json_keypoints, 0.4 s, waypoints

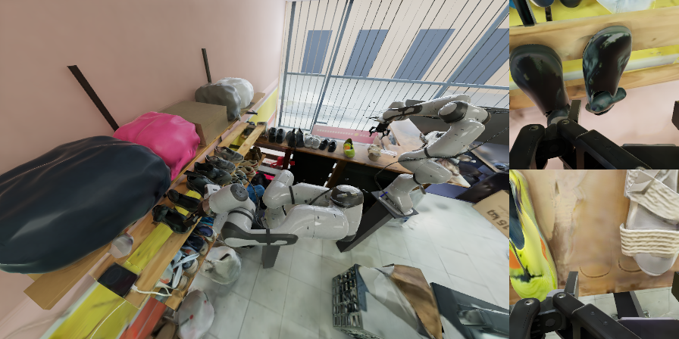R 539 -693 216, 0 0 -100, -64 -77 0, 89. L -79 931 337, 25 70 -67, -84 50 20, 88. Camera -481 698 968, 72 -13 -69, -18 -98 0
{"right": {"points": [538.6, -693.2, 335.9, 573.4, -650.9, 216.0, 503.9, -734.6, 215.7]}, "left": {"points": [-109.4, 847.2, 417.2, -125.2, 958.0, 347.8, -33.7, 904.4, 325.9]}}

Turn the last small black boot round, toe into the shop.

{"done": true}
